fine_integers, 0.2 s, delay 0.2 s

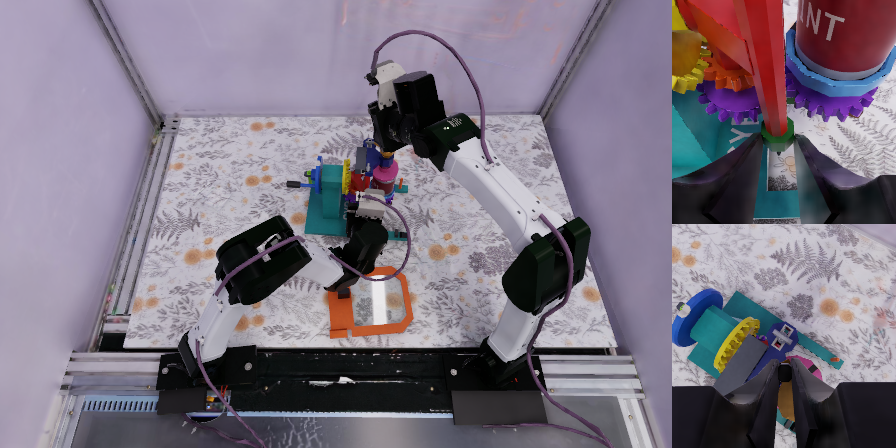R 430 -60 286, 72 40 -56, 50 -87 2, 11. L 377 -37 71, 98 -8 -17, -9 -100 -5, 22. Camera -194 15 965, 51 2 -86, 1 -100 -1
43042,-6023,28636,-25032,-6773,-13371,1132,37705,-3737,7094,23779,-1508,20168,2247

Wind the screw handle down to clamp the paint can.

44043,-8045,28206,-25099,-7064,-13144,0,37709,-3735,7089,23780,-1513,20168,0
